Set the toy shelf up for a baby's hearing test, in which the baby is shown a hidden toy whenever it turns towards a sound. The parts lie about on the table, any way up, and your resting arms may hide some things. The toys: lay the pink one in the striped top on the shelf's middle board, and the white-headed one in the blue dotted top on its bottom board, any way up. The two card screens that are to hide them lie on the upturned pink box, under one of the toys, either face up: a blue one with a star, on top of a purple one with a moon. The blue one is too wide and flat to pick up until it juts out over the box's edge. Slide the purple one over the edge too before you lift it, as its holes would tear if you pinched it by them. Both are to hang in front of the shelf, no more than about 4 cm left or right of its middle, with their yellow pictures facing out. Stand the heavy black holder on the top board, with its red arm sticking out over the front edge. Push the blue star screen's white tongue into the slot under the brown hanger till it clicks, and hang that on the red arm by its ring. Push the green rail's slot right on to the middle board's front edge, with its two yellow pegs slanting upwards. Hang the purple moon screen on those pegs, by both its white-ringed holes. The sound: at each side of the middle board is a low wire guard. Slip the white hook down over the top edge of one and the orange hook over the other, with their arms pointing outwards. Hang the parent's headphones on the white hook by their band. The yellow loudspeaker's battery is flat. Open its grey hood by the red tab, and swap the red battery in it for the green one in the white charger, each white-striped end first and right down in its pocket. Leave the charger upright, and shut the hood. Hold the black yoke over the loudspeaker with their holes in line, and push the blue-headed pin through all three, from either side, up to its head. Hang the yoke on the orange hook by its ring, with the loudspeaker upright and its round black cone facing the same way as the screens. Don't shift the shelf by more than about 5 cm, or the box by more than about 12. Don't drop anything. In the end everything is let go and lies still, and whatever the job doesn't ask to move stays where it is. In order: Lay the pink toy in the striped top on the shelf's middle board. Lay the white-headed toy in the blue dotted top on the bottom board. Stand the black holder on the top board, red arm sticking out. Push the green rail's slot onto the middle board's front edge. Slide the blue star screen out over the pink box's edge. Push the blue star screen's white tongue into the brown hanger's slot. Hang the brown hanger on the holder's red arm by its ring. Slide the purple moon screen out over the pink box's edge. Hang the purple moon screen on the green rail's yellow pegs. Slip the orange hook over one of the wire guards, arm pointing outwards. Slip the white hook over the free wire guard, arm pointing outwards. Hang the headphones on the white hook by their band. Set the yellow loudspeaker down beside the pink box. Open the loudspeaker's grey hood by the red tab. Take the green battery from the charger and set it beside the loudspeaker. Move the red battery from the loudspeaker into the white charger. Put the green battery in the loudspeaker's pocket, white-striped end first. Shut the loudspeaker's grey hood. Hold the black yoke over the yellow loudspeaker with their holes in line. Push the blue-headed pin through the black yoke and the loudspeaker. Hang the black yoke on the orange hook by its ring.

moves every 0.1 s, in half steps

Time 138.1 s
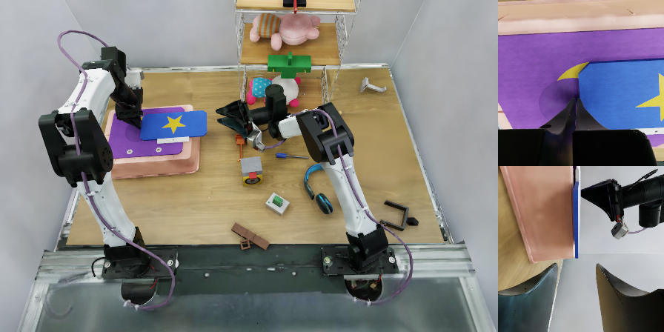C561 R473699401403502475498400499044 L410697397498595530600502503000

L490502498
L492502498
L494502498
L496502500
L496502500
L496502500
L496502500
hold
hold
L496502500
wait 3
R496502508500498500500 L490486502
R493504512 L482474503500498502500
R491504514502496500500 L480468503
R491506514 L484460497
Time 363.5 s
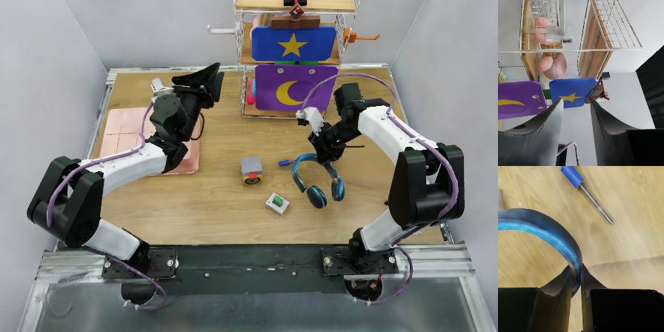C561 R548698361454588512545512589007 L479639396525485596484402489031

R423404528530484542494 L501462430529540487500
R431410529528486537494 L499466438525536489500
R424400534530486540494 L503472436524538491500
R420394538532486542494 L505472436524540493500
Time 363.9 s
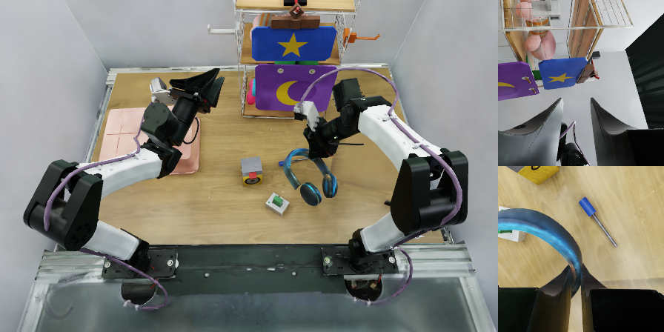C561 R540691361442580513537513592007 L479637390539476589479404484031

R426398538530486540494 L505478442522538495500
R424392538532486544494 L505482442522540497500
R422384538532488546494 L507484438524542497500
R428388535530488544494 L507490444522538499500
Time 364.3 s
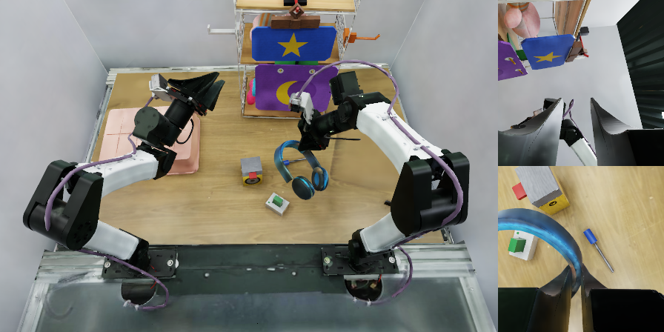C561 R532684364430570513529511595007 L480634384553468578474406479031

R422382536530488546494 L507490442522540501500
R418376538530486548494 L507486438524542503500
R426386536528488543494 L505484442524536503500
R424380534528486543494 L503482438524536505500
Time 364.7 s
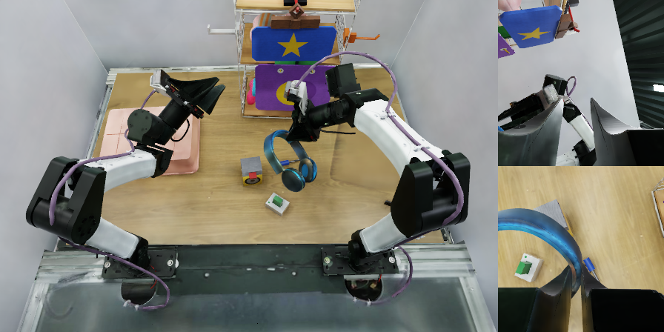C561 R523675366419557514522508597007 L482632378565461565471408475031

R426378534528486545494 L505482436526536507500
R430380533528486543494 L501482438524534507500
R426376532530484546494 L501484438524534509500
R426376530530484546494 L501486438523536511500
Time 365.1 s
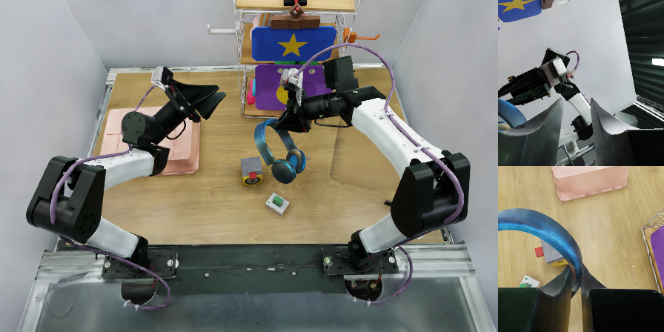C561 R515665369411543513516504599007 L483630371576459550470409471031

R430380531528484543494 L501488444521534511500
R428376531528484545494 L501488440523534515500
R431376529528484545494 L501488440521532515500
R435378525528484543494 L501490442521530517500
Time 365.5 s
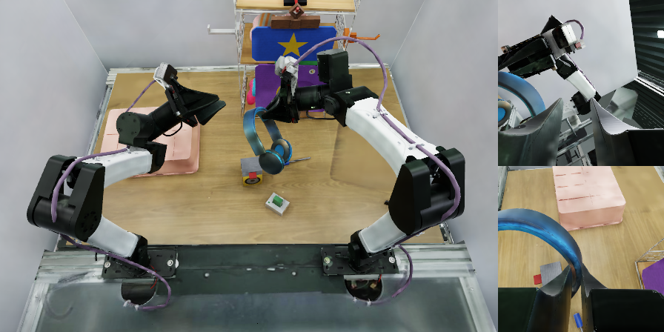C561 R507657371405530510511500599007 L484630364585460536471410469031

R451394520526488535494 L498488456515520511500
R459402516525490531494 L495486470512512507500
R465408514523492527494 L493484480508506502500
R467414512521492525494 L491482486508502500500
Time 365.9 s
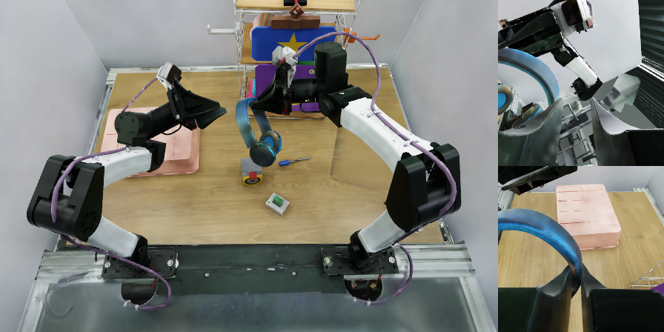C561 R500649373402517507506495600007 L485631360590464526473409468031

R469420511521492523494 L490480490508500498500
R475424511519494521494 L490478492508500498500
R478424509521494521494 L490478492508498496500
R480426509519496519494 L490480492506498496500
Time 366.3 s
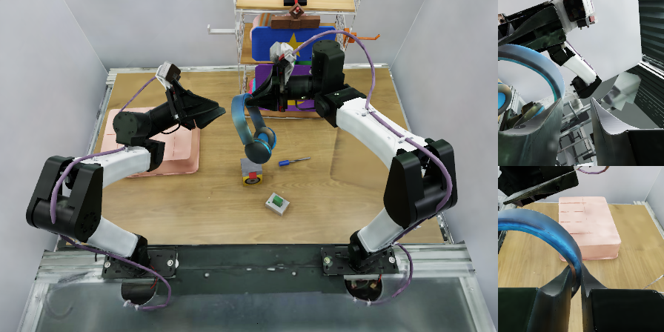C561 R497646374401511504503493600007 L484630359590464525473410467031

R480428509519496519494 L494486494
R482430509519498517494 L496494498
R486434509519498515494 L500500504
R490436508517500513494 L500504506
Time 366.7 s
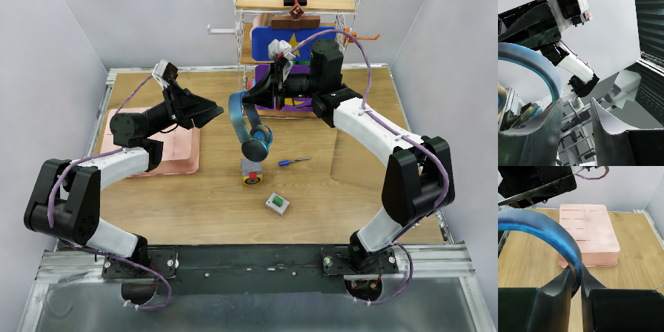C561 R495644374400507502502492600007 L483628358589462524472411464031

R494440508517500513494 L500504506
R494442508515502511494 L500504506
R494446508515502511494 L500504506
R496448508514502509494 L502504506
